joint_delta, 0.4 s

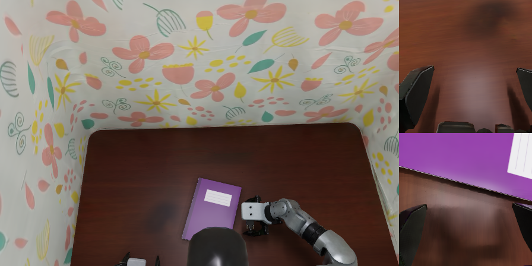R joints -55 -62 58 -2 27 12 49, 259 -88 38, 4 61 -79, 100 1 7, 81. L joints 29 85 -53 -25 -34 -48 48, 132 222 43, 87 -4 -50, -9 -99 -6, 81. Camera -48 32 1135, 49 3 -87, 3 -100 -1

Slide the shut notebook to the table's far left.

R500500500500500500500501 L509502491501444476487501
